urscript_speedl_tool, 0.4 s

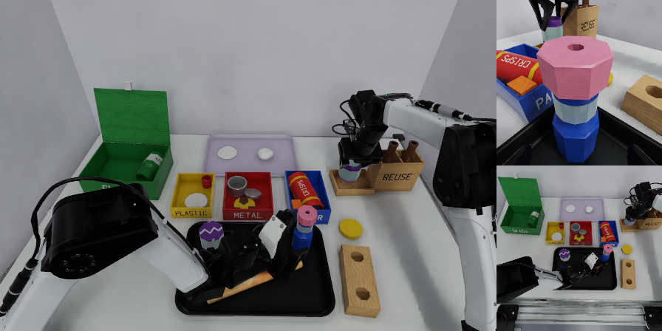R 306 590 684, -1 95 31, -100 0 -4, 56. L 106 609 433, 76 25 60, 62 -1 -78, 75. Camera 677, 1 66 75, 100 -1 0

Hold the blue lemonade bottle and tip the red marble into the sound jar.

speedl(in_tool([0.015, 0.000, 0.071, 0.01, -0.01, 0.00]), a=5) # right
rq_move(212) # right
speedl(in_tool([0.006, -0.002, 0.084, -0.02, 0.01, 0.00]), a=5) # left
rq_move(54) # left
